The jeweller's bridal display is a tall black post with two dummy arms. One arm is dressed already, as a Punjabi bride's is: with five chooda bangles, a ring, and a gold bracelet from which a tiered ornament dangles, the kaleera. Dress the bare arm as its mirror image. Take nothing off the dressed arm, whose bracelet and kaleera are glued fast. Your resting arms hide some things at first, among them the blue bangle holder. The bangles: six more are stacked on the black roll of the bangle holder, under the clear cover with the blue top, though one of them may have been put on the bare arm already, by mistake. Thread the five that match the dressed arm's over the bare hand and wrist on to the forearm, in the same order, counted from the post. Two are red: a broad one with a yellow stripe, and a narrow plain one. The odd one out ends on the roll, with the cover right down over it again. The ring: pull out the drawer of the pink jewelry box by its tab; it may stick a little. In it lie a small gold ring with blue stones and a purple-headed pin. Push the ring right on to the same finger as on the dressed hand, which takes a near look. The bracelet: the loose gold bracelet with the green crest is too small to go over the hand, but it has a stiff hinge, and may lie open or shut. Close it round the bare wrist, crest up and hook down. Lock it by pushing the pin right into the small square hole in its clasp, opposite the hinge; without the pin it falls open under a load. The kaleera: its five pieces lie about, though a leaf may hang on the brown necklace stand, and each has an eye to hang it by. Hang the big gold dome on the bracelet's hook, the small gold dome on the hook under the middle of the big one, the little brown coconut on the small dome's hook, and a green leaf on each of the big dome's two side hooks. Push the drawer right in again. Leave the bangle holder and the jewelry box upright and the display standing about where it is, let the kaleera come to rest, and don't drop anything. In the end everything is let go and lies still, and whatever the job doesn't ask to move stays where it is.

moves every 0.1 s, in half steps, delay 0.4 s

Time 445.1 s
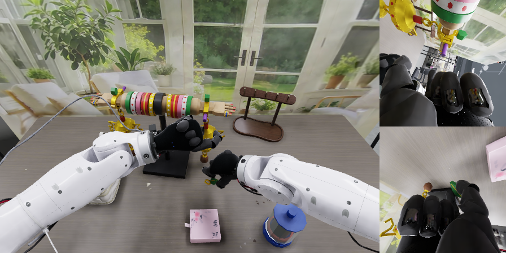C543 R518641342471595491544505410016e600572260 L510597351553559561579440489049e403589268

R556484538490524525500
R546482546493524527500
R542482548492526529500
R531484549492526529500
R522482555494526528500
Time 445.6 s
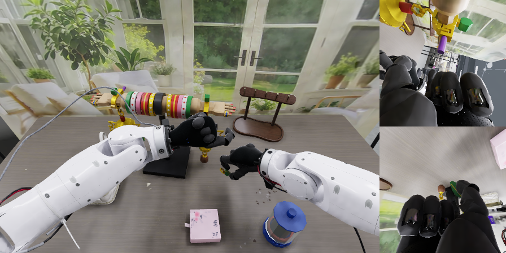C543 R528638347451586489528503404016e603571257 L515597352552559561581442487049e408588272

R511484553498524526500
R502486546499522522500
R499490536497518518500
R494492528498512516500
R495494524499510512500
